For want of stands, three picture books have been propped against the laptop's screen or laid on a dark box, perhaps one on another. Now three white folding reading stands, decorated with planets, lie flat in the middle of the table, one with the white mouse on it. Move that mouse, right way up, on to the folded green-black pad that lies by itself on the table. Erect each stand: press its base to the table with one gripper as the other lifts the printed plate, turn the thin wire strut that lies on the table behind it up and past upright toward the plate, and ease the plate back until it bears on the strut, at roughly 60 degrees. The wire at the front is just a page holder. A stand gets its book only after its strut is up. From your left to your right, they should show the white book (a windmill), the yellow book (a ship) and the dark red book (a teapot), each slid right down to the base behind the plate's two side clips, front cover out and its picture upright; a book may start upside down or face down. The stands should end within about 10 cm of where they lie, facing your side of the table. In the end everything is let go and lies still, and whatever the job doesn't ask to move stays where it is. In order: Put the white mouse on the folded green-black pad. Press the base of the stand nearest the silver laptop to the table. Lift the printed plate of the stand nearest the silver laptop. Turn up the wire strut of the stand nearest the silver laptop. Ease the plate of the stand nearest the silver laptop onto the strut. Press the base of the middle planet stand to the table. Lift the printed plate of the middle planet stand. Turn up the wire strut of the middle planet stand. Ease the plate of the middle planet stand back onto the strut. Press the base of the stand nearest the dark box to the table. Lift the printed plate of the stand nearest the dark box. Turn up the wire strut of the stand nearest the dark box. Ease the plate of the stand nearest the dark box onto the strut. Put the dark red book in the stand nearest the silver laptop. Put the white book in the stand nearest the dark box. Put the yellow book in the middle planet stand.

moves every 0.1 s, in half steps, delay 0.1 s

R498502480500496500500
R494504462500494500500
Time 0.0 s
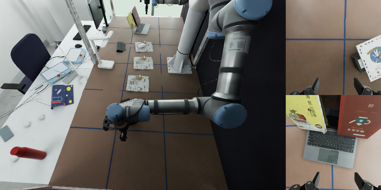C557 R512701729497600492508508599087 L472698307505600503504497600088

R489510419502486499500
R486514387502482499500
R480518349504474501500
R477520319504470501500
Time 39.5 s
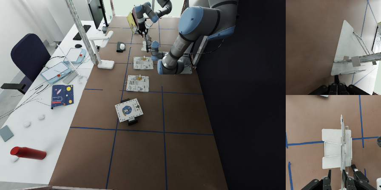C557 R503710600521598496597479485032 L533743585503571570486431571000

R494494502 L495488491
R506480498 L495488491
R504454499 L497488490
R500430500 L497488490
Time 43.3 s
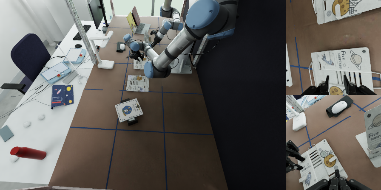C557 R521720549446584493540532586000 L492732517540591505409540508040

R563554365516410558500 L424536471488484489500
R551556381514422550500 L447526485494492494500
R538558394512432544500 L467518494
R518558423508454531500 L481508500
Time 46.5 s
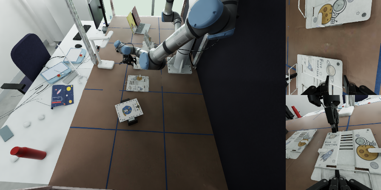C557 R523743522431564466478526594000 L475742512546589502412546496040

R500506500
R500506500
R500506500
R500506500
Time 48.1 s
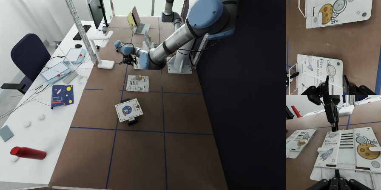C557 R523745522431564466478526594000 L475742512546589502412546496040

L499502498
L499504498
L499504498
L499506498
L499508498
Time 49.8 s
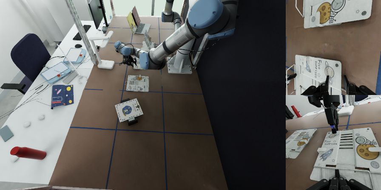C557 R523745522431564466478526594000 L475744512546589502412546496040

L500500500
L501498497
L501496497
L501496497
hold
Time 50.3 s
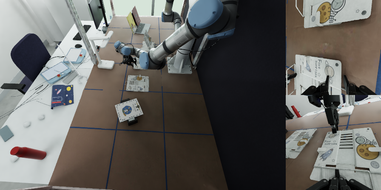C557 R523745522431564466478526594000 L475744512546589502412546496040

hold
hold
hold
R500502500 L504498499
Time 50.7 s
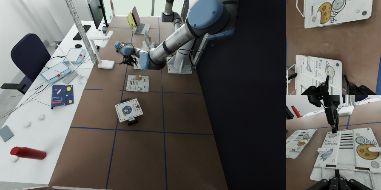C557 R523745522431564466478526594000 L475744512546589502412547496040

R500504500 L508498500
R500506500 L513498500
R500506500 L517498501
R500506500 L518500503
R500506500 L518500503
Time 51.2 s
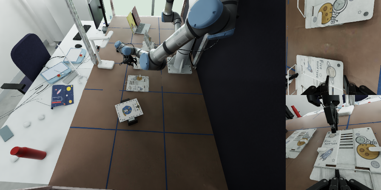C557 R523745522431564466478526594000 L476743512546589502411546496040

R500506500 L513500502
R501506502 L511502503
R501504502 L509498503
R501504504 L509494503
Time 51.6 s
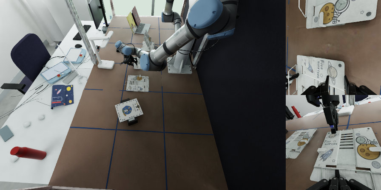C557 R523745522431564465478527594000 L477743512546589502411546496041

R501504504 L509484503
R501504504 L510476505
R501504504 L510462505
R501504504 L510452505
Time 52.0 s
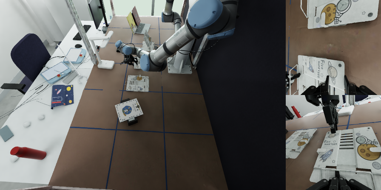C557 R523745522431564466478527594000 L478742512546589502411546496041

R501504504 L514436504
R501504504 L516424503
R501504504 L526412502
R501504504 L534402502
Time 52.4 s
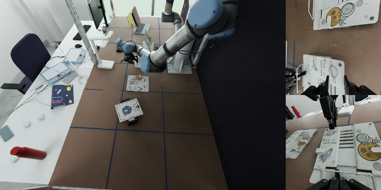C557 R523745522431564466478527594000 L480735512546589502411546496041

R501504504 L547396504
R501504504 L560394504
R501504504 L575398504
R501506504 L585404505
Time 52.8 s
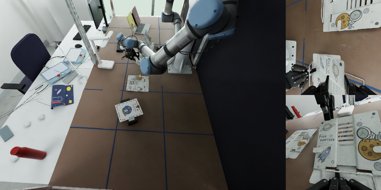C557 R523745522431564466478527594000 L485723512546589502411546496041

R501504504 L598414505
R501504504 L607422506
R501504504 L613430505
R501504504 L615436506
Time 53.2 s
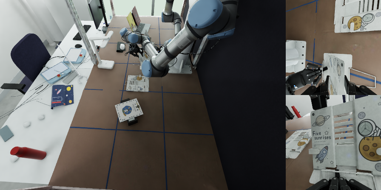C557 R523745522431564466478527594000 L496712513546589502411546496041

R501504504 L617446505
R501504504 L617452505
R501504504 L613464506
R501504504 L609472506
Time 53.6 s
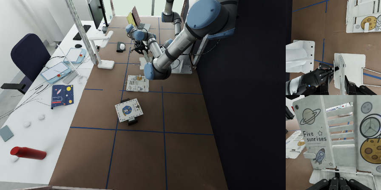C557 R523745522431564466478527594000 L509705513546589502411546496041

R501504504 L598482505
R501504504 L590488505
R501504504 L575494504
R501504504 L564498505
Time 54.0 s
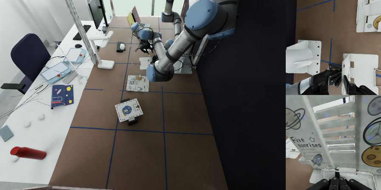C557 R523745521431564465478527594000 L521702514546589502411546496041

R501504504 L547500504
R501506504 L532500502
R501506504 L520500502
R501504504 L511500503
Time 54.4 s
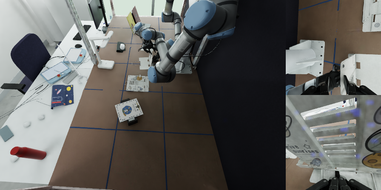C557 R523745521431564465478527594000 L527702514546589502411546496041

R501504504 L494488502
R501504504 L477474501
R501504504 L437466499500500506500
R501504504 L399460498500498513500
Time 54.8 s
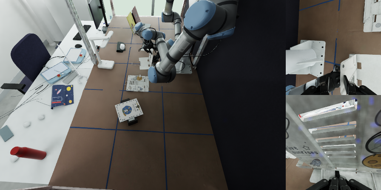C557 R523745521431564465478527594000 L527701514546589502412546496041

R501504504 L355474499499498523500
R501504504 L322486501499498532500
R501504504 L305516513499500538500
R501504504 L298540525498500540500
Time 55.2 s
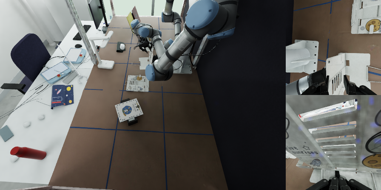C557 R523745521431564465478527594000 L513698514539592502408539495041

R501504504 L301568539499500542500
R501504504 L306588550497500543500
R501504504 L314606556499500542500
R501504504 L321618558499500542500
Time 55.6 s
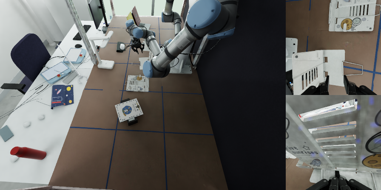C557 R523745521431564465478527594000 L489705518523597501403523495041

R501504504 L350634549499500536500
R501504504 L379646542499500530500
R501504504 L422646531500500519500
R501504504 L452640519500500513500
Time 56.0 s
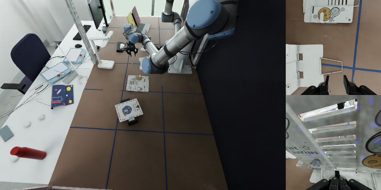C557 R523745521431564465478527594000 L470721523507600500400507495041

R501504504 L474616512500500506500
R501504504 L488594508
R501504504 L494562506
R501504504 L497538505
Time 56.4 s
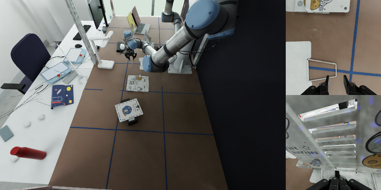C557 R523745521431564465478527594000 L466736525504600500400504495041

R501504504 L499520504
R501504504 L499508504
R501504504 L499504504
R501504504
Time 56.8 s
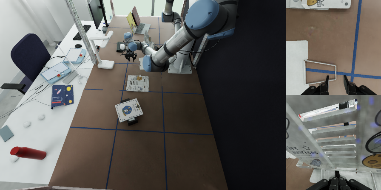C557 R523745521431564465478527594000 L466740525503600500400503495041

R501504504
R501504504
R501504504
R501504504
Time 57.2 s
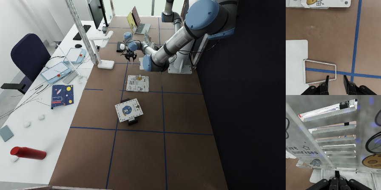C557 R523745521431564465478527594000 L466740526503600500400503495041

R501504504
R501504504
R501504504 L505510494501496502478
R501504504 L507524489499492504478
R501504504 L507532489499492504478
R501504504 L507540487499494504490
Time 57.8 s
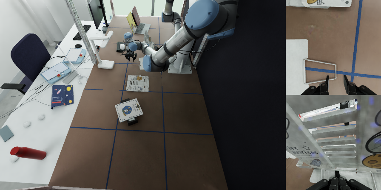C557 R523745521431564465478527594000 L466740526503600500400503494035

R501504504 L503532491501496502490
R501504504 L501526491
R501504504 L502518493
R501504504 L500512494
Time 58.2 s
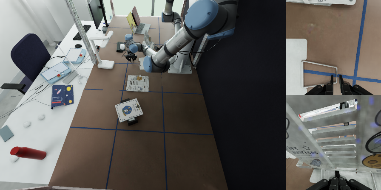C557 R523745521431564465478527594000 L466744525501600501400501492019

R501504504 L501508496
R501504504 L501506496
R501504504 L501506496
R501504504 L501504496
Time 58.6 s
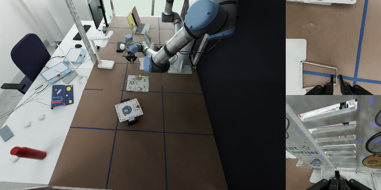C557 R523745521431564465478527594000 L466745525501600501400501492019

R501504504
R501504504
R501504504
R501504504
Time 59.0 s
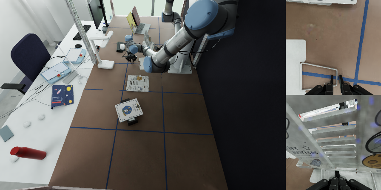C557 R523745521431564465478527594000 L467745524502600501400502492019

R501504504 L501500502
R501504504 L501502502
R501504504
R501504504 L501504502
R501504504 L500506500
R501504504 L499506503
R501504504 L499506503
R501504504 L499506503
R501504504 L499506503
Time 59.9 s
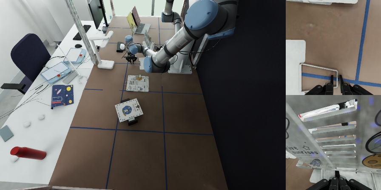C557 R523745521431564465478527594000 L467746524502600500400502492019

R501504504 L499504504
R501504504 L499504504
R501504504 L500500500
R501504504
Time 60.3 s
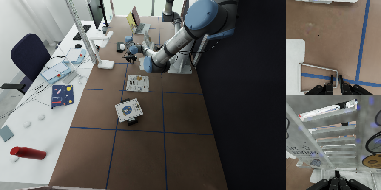C557 R523745521431564465478527594000 L467747524502600501400502492019

R501504504
R501504504
R501504504 L504502501
R501504504 L511502501
R501504504 L513504502
R501504504 L518504503
R501504504 L515504502
R501504504 L511504501
R501504504 L508504500
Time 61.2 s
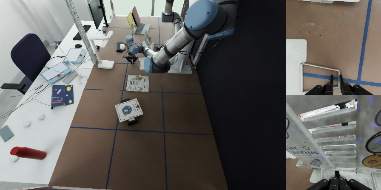C557 R523745521431564465478527594000 L468747524501600501400501492019

R501504504 L508504500
R501504504 L506504500
R501504504 L506504500
R501504504 L506504500
R501504504 L506504500
R501504504 L509502501
R501504504 L509500501499500496500
R501504504 L509494501498500494500
R501504504 L509486503500500492500
R499504504 L509474503501500489500
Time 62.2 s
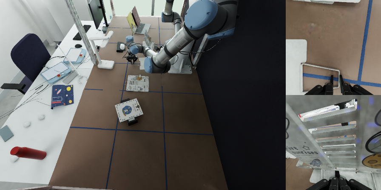C557 R523745521431564465478527594000 L468747524501600500400501492019

R499504504 L509462508501500489500
R497504505 L511452509502500487500
R497504505 L513444508502500487500
R497504505 L521438508502500485500
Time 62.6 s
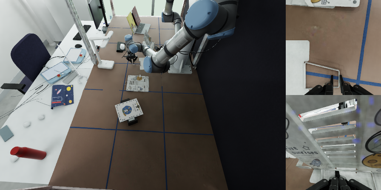C557 R523745521431564465478527594000 L468743523505600500401505491019

R497504505 L526432511503500482500
R497504505 L537430511504500478500
R497504505 L547428510504502474500
R497504505 L562430512503502470500
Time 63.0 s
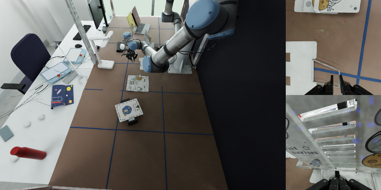C557 R523745521431564465478527594000 L471736524512599501401512491019

R497504505 L573434513504502467500
R499504504 L579438511503500476500
R499504504 L590446512502500485500
R499504504 L598462511502500493500
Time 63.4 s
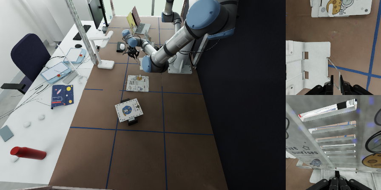C557 R523745521431564465478527594000 L480728525525597502403525492019

R499504504 L605480509
R499504504 L597490509
R499504504 L586498507
R499504504 L561500506
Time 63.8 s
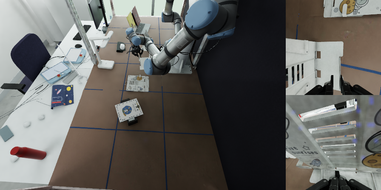C557 R523745521431564465478527594000 L492725526527596502404527492019

R499504504 L539500505
R499504504 L520500502
R499504504 L509500501
R499504504 L504500501
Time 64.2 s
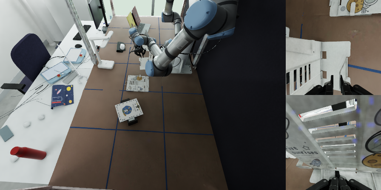C557 R523745521431564465478527594000 L498725527527596502404527492019

R499504504
R499504504
R499504504
R499504504
R499504504
R499504504 L509502501499500498482
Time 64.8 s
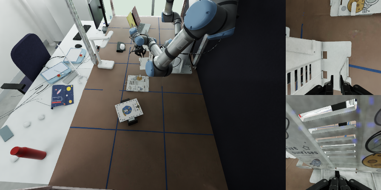C557 R523745521431564465478527594000 L498725527527596502404527492019

R499504504 L518504503501500496482
R499504504 L532510502500500492481
R499504504 L547516504500498487490
R499504504 L556524504500498485494
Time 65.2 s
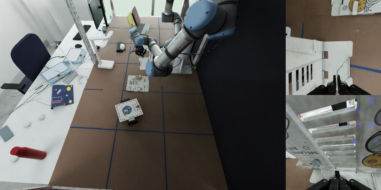C557 R523745521431564465478527594000 L500726527528596502404528492005

R499504504 L562532504501498483500
R499504504 L560538504501500483500
R499504504 L558544505501500483500
R499504504 L549544503502500485497
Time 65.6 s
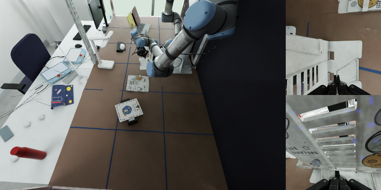C557 R523745521431564465478527594000 L506729528534594503406534492004

R499504504 L541542504500500487497
R499504504 L528532502501500489497
R499504504 L517522501500500494496
R499504504 L510512499
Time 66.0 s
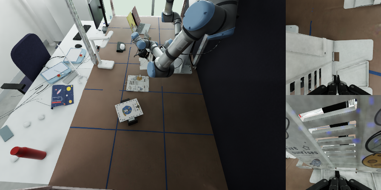C557 R523745521431564465478527594000 L511733528539592503408539492004

R499504504 L506508498
R499504504 L504504499
R499504504 L502504499
R499504504
R499504504
R499504504
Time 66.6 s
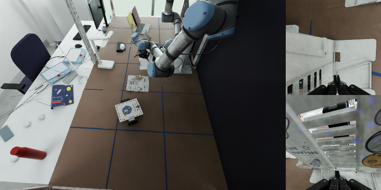C557 R523745521431564465478527594000 L512735528540592503409540492004

R499504504
R499504504
R499504504
R499504504 L496500499500500500528
R499504504 L491500499500500500528
R499504504 L482478497500500500528
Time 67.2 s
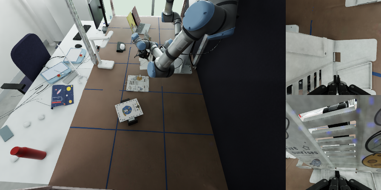C557 R523745521431564465478527594000 L513735528540591503409541492004

R499504504 L474456496501500502528
R499504504 L472410484500500508517
R499504504 L475368472501500516500
R499504504 L484334455499500523500
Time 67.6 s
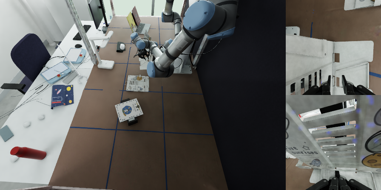C557 R523745521431564465478527594000 L511731527540592503409540492032

R499504504 L490314434497500530500
R499504504 L501312430498500532500
R499504504 L509320430498500532500
R499504504 L534362447500498525500
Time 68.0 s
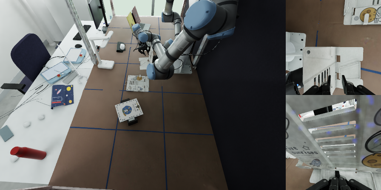C557 R523745521431564465478527594000 L510711521530595502405530492032

R499504504 L556402466500498519500
R499504504 L572444482499498511500
R499504504 L582474493500500506500
R499504504 L566504498
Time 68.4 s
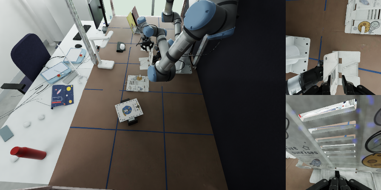C557 R523745521431564465478527594000 L516698516522598502403522491032

R499504504 L551524501
R499504504 L530538501
R499504504 L516546503
R499504504 L485540500
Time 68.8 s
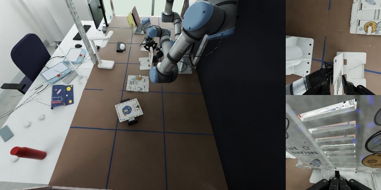C557 R523745521431564465478527594000 L523700516521598501403521491032

R499504504 L460532498
R499504504 L437522494
R499504504 L420514493
R499504504 L412510494
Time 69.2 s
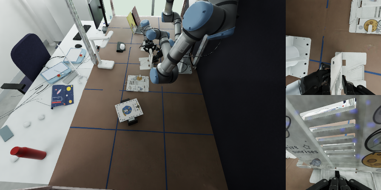C557 R523745521431564465478527594000 L521704516521598501403521492032

R499504504 L408508495
R499504504 L410508495
R499504504 L413510496
R499500504 L425510496
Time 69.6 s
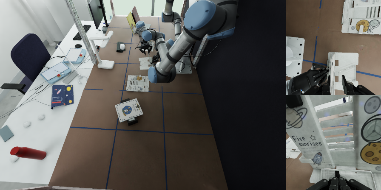C557 R523745521431564465478527594000 L510707514521598501403521491032

R499494504 L434510498
R502492506 L445510498
R504488505 L451510498
R504486505 L456510499
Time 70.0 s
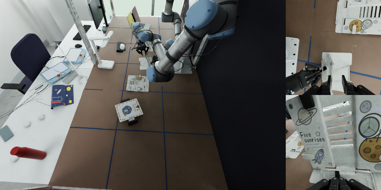C557 R523745522431564466478526594000 L502709514521598501403521491032

R506488506 L458508501
R508488506 L469504501
R508488506 L477500501
R508488506 L490486503
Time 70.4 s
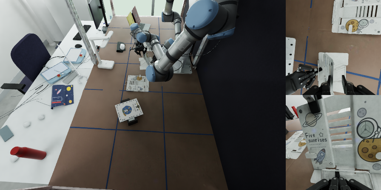C557 R523743522431564466478526594000 L498710513521598501403521491032

R508488506 L503476503
R508488506 L501448502
R508490506 L497424503
R508492504 L490418503
